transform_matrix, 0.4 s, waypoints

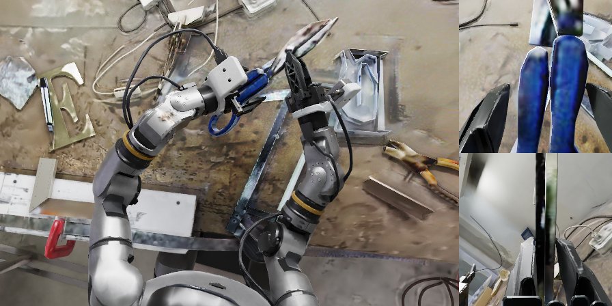R 457 -33 188, 83 53 16, 45 -48 -75, 17. L 416 27 121, 61 -64 -47, -72 -70 1, 62. Camera 152 4 802, 18 5 -98, 25 -97 0
right matrix: 0.321 0.448 0.835 0.457 -0.699 -0.482 0.528 -0.033 0.639 -0.753 0.159 0.188; gripper: 0.017
left matrix: 0.332 -0.715 0.615 0.416 -0.327 -0.699 -0.637 0.027 0.885 0.010 -0.465 0.121; gripper: 0.062

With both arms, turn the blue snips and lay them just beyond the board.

right matrix: 0.341 0.481 0.808 0.457 -0.691 -0.455 0.562 -0.022 0.637 -0.750 0.177 0.186; gripper: 0.004
left matrix: 0.357 -0.669 0.652 0.413 -0.307 -0.744 -0.594 0.033 0.882 0.012 -0.471 0.120; gripper: 0.051
